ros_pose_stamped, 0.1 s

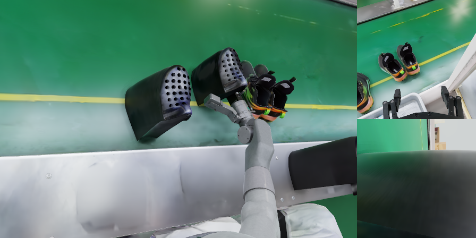R 602 -564 40, 96 6 -28, 29 -5 96, 70. L 261 434 356, 77 -28 -57, -37 -93 -4, 70. Camera 157 203 926, 26 -51 -82, -16 -86 49
right_pose: {position: {x: 0.6024, y: -0.5637, z: 0.0400}, orientation: {x: 0.567, y: 0.566, z: 0.450, w: 0.394}}
right_gripper: {position: 0.0704}
left_pose: {position: {x: 0.2613, y: 0.4338, z: 0.3556}, orientation: {x: 0.869, y: -0.174, z: 0.458, w: 0.071}}
left_gripper: {position: 0.0704}

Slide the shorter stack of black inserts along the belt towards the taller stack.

right_pose: {position: {x: 0.6018, y: -0.5524, z: 0.0382}, orientation: {x: 0.563, y: 0.570, z: 0.454, w: 0.390}}
